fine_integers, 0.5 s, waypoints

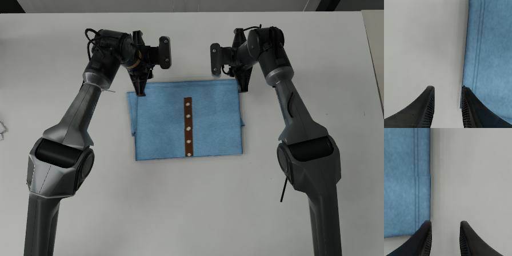R 551 -126 74, 26 21 -94, 96 6 27, 25. L 536 101 83, 26 -19 -95, -96 -6 -26, 26. Camera 86 -18 891, 33 0 -94, 0 -100 0
55065,-12601,7381,20606,22509,5146,2549,53639,10125,8311,-21963,21193,-5026,2582

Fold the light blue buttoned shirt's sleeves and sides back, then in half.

54578,-12459,7269,20748,22775,4904,2618,53226,10602,7634,-22186,21349,-4666,2620
